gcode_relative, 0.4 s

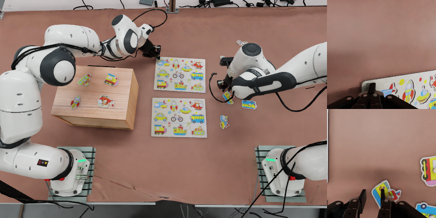R 383 -285 55, -2 -1 -100, 1 -100 1, 29. L 615 88 20, -1 -51 -86, -1 -86 51, 0. Camera -52 39 1041, 31 2 -95, 0 -100 -2

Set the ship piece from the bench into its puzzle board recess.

T1 G91 G1 X-8.4 Y-11.4 Z-17.8 A0.4 B-0.1 C-4.9 S29.1
T2 G91 G1 X0.0 Y0.0 Z0.0 A0.0 B0.0 C0.0 S0.0
